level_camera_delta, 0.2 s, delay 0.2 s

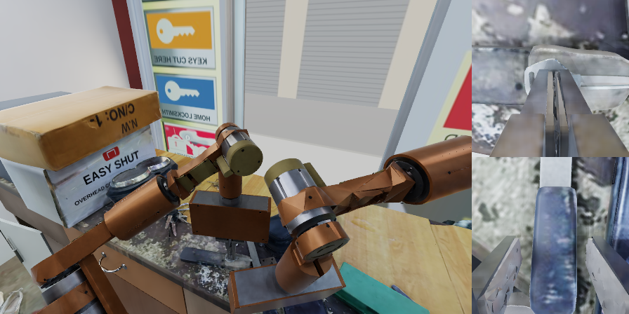R 62 433 245, -7 94 34, 98 0 19, 32. L -9 427 346, 0 100 0, 99 0 -16, 0. Base. Camera 460, 0 47 88, 100 0 0

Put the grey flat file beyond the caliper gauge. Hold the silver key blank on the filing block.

R499511500500500500501 L499499501500500500500 B500500500
